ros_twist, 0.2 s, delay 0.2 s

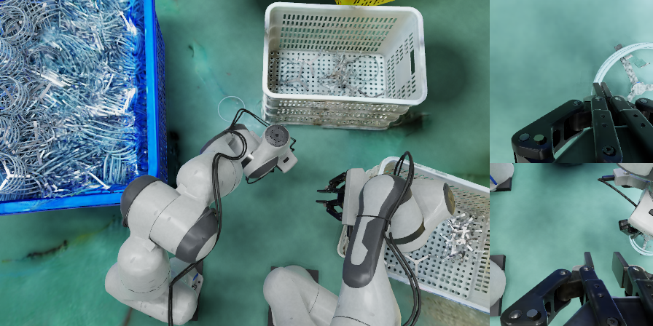R 290 -243 313, 6 64 -76, 100 -8 1, 27. L 457 -96 33, 3 2 -100, 100 1 3, 3. Camera 162 -52 1317, 21 4 -98, 7 -100 -2

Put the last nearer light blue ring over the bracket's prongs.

right_twist: {linear: {x: 0.000, y: 0.000, z: 0.000}, angular: {x: 0.00, y: 0.00, z: 0.00}}
right_gripper: {position: 0.026}
left_twist: {linear: {x: 0.001, y: 0.002, z: -0.001}, angular: {x: 0.03, y: 0.02, z: -0.01}}
left_gripper: {position: 0.000}
